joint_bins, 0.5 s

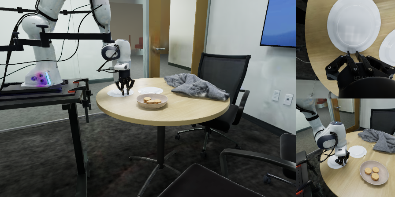R joints -6 34 0 -139 -4 173 71, 460 -48 22, -1 0 -100, 96 26 -1, 30. Camera 326 -1248 415, 22 91 -34, 97 -24 0

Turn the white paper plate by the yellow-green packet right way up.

128 128 128 128 129 128 127 86
